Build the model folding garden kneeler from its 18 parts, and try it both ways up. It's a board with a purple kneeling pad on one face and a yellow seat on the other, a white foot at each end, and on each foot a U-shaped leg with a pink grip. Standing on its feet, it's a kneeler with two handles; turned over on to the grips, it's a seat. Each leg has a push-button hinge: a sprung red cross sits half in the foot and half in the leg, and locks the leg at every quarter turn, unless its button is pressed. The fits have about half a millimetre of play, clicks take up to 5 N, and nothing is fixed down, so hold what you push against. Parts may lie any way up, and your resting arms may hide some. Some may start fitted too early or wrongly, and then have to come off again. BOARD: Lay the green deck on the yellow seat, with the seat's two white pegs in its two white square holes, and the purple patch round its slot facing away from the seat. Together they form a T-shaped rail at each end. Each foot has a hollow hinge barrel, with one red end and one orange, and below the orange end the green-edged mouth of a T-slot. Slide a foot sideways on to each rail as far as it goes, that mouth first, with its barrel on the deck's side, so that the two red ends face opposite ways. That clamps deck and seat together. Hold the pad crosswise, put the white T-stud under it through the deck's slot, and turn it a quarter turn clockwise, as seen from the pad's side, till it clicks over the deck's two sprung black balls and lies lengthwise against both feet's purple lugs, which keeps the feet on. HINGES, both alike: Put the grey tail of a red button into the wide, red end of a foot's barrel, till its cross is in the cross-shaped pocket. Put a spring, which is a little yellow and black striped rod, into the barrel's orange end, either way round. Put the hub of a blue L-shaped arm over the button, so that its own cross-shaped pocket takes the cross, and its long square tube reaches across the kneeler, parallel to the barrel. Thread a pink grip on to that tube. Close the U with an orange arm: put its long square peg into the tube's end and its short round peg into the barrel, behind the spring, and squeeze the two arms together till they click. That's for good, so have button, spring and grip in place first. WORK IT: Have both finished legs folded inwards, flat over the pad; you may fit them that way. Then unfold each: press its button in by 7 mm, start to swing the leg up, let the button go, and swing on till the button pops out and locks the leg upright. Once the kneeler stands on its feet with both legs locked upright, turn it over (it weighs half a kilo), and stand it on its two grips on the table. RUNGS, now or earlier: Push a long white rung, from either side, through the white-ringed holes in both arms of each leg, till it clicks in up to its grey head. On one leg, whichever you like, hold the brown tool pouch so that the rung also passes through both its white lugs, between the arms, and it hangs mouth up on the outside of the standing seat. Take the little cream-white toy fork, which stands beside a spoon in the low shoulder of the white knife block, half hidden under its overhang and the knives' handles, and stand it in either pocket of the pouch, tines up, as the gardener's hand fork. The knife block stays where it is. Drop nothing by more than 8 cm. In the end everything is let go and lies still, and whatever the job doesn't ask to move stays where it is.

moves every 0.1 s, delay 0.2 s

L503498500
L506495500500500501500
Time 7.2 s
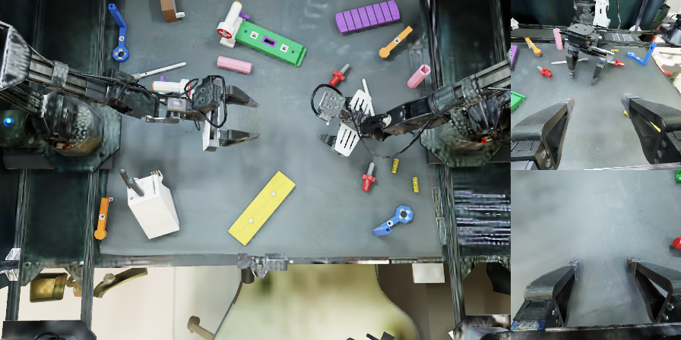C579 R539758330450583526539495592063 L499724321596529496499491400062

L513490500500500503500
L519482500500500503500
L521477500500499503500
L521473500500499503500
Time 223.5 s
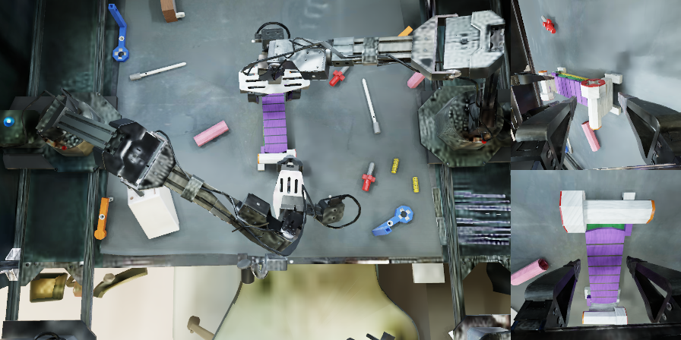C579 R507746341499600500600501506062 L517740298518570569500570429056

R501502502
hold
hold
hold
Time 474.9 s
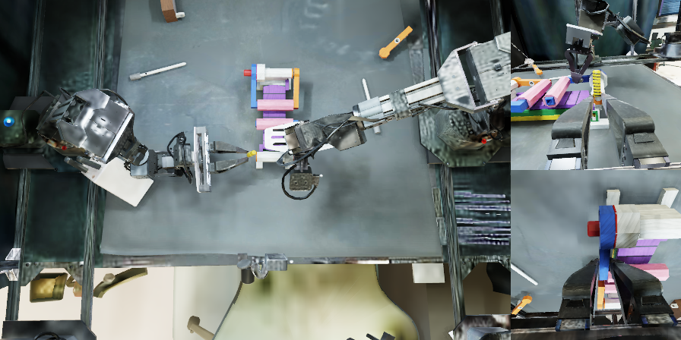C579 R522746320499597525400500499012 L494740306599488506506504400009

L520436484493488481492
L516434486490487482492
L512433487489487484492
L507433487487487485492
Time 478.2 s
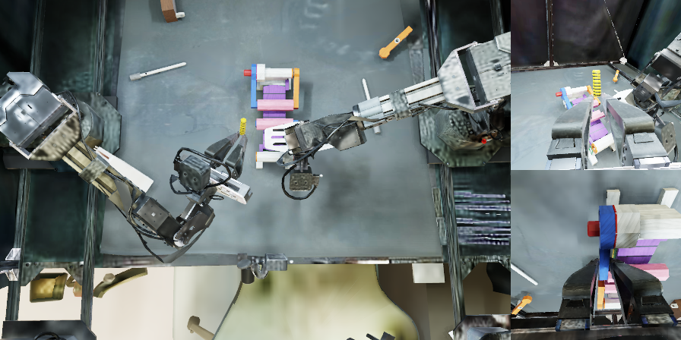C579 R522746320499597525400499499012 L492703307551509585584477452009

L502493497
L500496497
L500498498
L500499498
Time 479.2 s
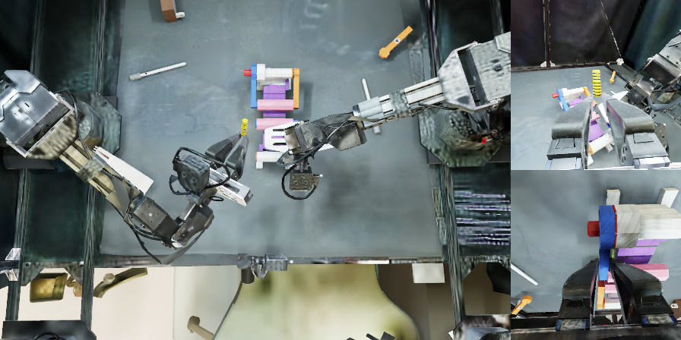C579 R522746320499597525400499499012 L492701306553509584583475450009

L495522499497513513492
L494526500497515515492
L493527500497515516492
L493529500497515516492
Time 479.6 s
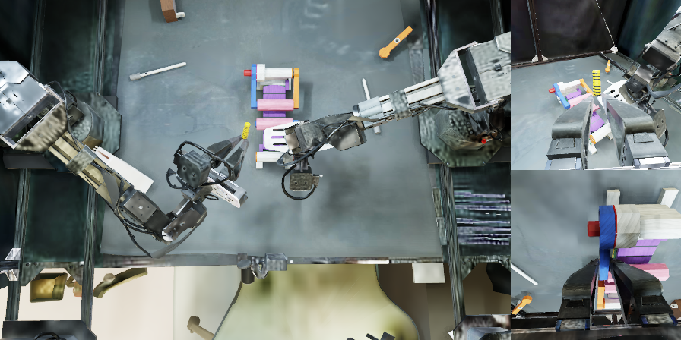C579 R522746320499597525400499499012 L492705305562517577578481441009

L493529500497515516492
L493529501496515516492
L493529502496515516492
L493530504496514516492
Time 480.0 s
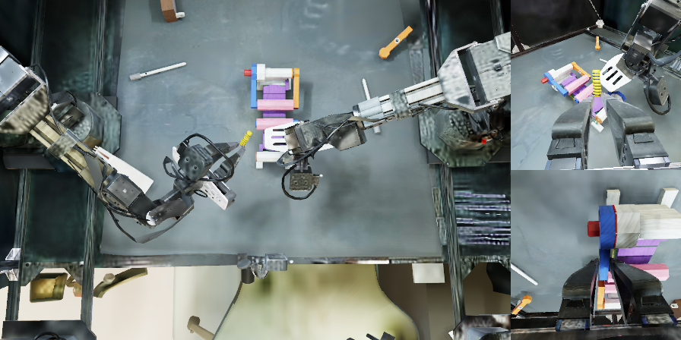C579 R522746320499597525400499499012 L490712303572533562567491426009

L493530504497514516492
L493531504497514517492
L493531504497514517492
L493531504496513516492
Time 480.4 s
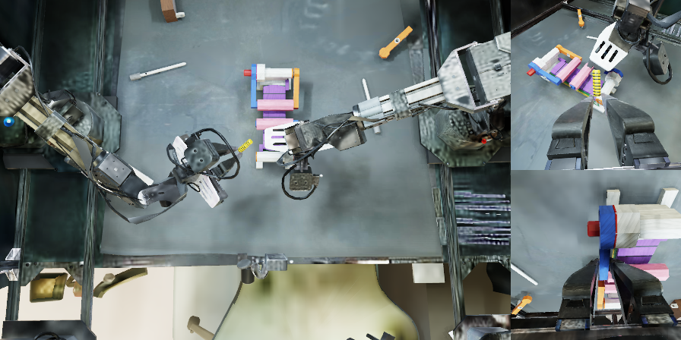C579 R522746320499597525400499499012 L488720302575549545552498415009

L492532503496513516492
L492531502495513516492
L492531502495514517492
L491532503495513517492
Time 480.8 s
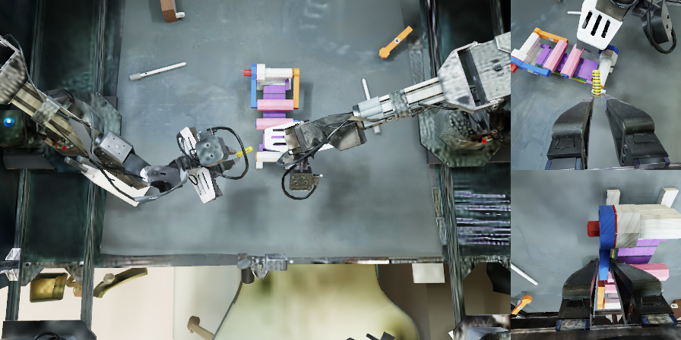C579 R522746320499597525400499499012 L487727302572563528534503406009

L491531502495513516492
L491530501494512516492
L492528501494510515492
L493524502495505512492
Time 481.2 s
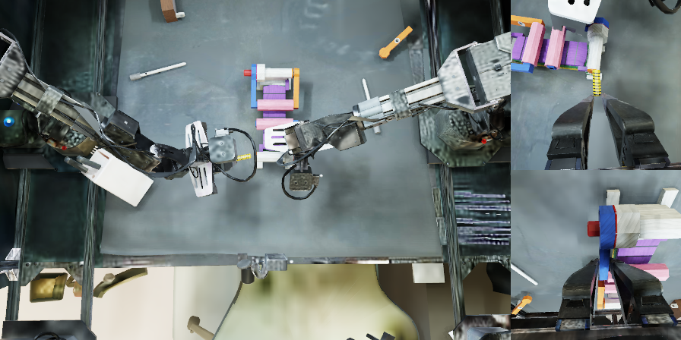C579 R522746320499597525400499499012 L485735302563577512513504401009

L498522503496503510492
L502519503497503508492
L505516504496502507492
L504512502497500505492
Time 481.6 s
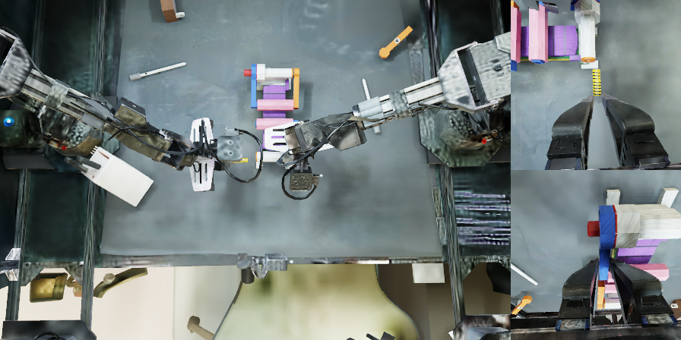C579 R522746320499597525400499499012 L483740303554584502501502400009

L506510503497498504492
L507508503498498502492
L508507505498498502492
L506507504498498502492
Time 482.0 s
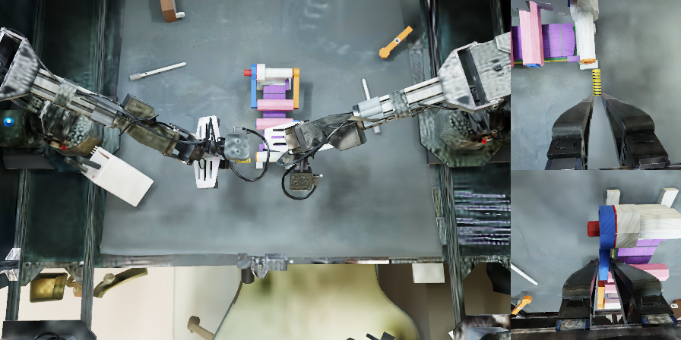C579 R522746320499597525400499499012 L485742303550586499498500400009

L504507502498497502492
L502507501499497501492
L501507501499497501492
L500507500
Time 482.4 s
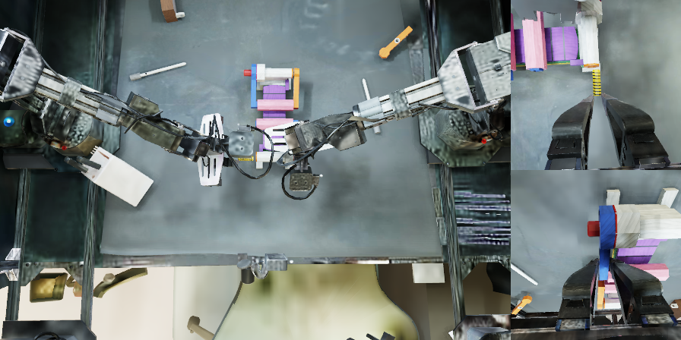C579 R522746320499597525400499499012 L486742304550587499498500400009

L500507500498498502492
L500506500
L501504501
L501501502
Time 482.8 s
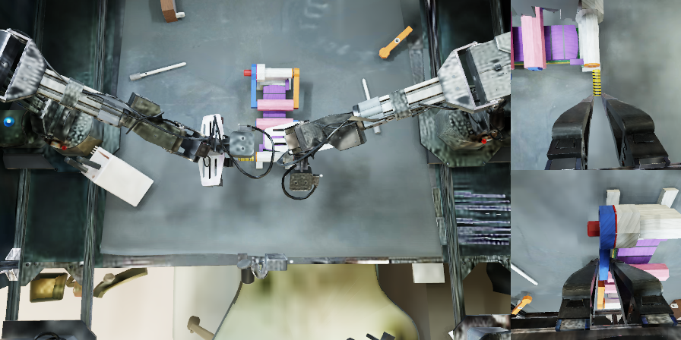C579 R522746320499597525400499499012 L486744304549587499499499400009

hold
hold
hold
hold
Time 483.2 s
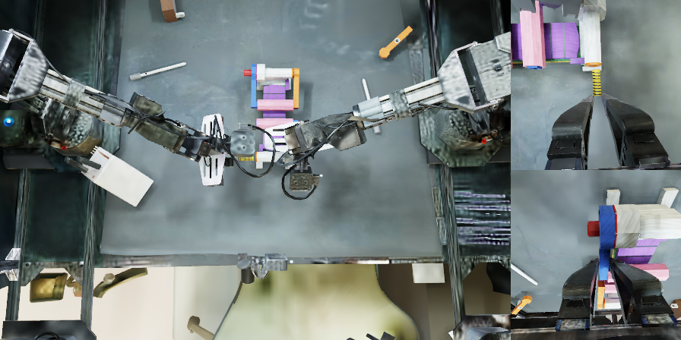C579 R522746320499597525400499499012 L486744305549587499500499400009

L501500500500500496492
L501500500500500493492
L500501500500500486492
L499500499500501481492
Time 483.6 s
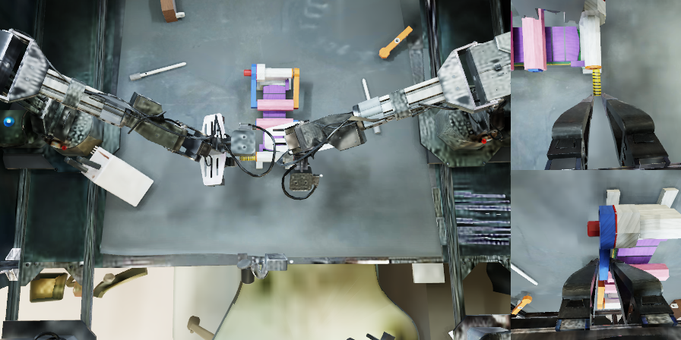C579 R522746320499597525400499499012 L487744305551586499501498400009

L500498499502503484492
L498497497502506485492
L498498500504505488492
L497498497503506487492
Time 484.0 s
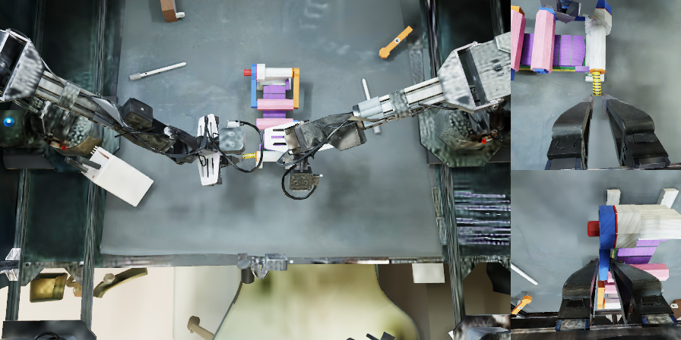C579 R522746320499597525400500499012 L488745306566575501505496400009

L498499499504505486492
L498498497504505486492
L500498498504505482492
L500500498504504479492
